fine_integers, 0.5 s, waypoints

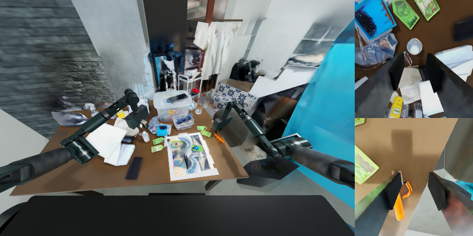R 652 -362 27, 0 0 -100, 46 -89 0, 42. L 573 256 160, 0 1 -100, -90 44 1, 33. Base. Camera 108 2 721, 71 0 -70, 0 -100 0
65249,-36151,2669,30505,7439,49,4179,57305,25567,16035,-16593,26670,106,3287,0,0,0

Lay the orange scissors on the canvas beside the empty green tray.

58197,-36668,6572,30522,7428,-183,4078,57271,25658,16036,-16598,26680,89,3234,-4,-3,2
